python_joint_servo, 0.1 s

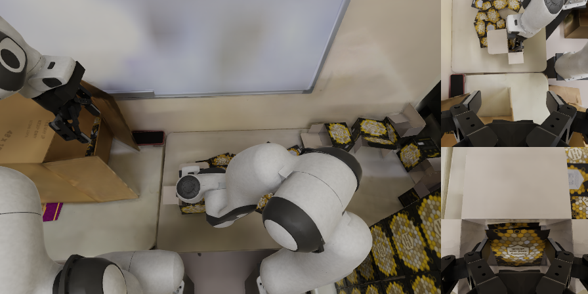R joints 13 3 30 -152 -56 162 47, 324 93 103, 34 1 -94, 6 -100 1, 71. L joints 0 -30 19 -107 -7 73 61, 325 332 561, -1 -30 -96, -100 2 1, 85. Camera -102 11 1097, 55 -3 -84, -4 -100 1
right.servo_j([0.227, 0.057, 0.530, -2.649, -0.973, 2.836, 0.819])
right.gripper.move(0.071)
left.servo_j([0.002, -0.529, 0.331, -1.871, -0.125, 1.268, 1.062])
left.gripper.move(0.085)

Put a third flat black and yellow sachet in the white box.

right.servo_j([0.227, 0.088, 0.516, -2.637, -1.052, 2.846, 0.885])
right.gripper.move(0.084)
